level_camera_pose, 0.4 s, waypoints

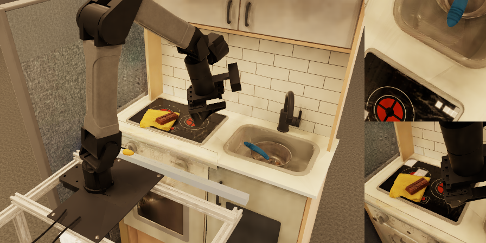R 41 529 914, 27 94 20, -2 21 -98, 64. Camera 668, 0 51 86, 100 0 0
R510632478527594520498521402064

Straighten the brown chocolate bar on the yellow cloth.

R488630487543585529548505412064
